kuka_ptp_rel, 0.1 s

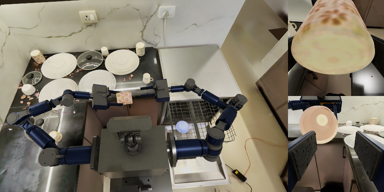R joints -27 46 21 -98 -28 -40 100, 406 -56 161, 0 100 -6, 100 0 0, 50. L joints -12 39 0 -120 -122 34 25, 362 93 167, 11 -88 -46, -99 -13 0, 81. Camera -167 -45 1032, 53 -2 -85, -6 -100 -1

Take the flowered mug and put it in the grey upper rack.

L: PTP_REL {A1 0.28, A2 0.61, A3 0.43, A4 -0.09, A5 0.66, A6 -1.37, A7 -0.66}
L: GRIP(40.7)
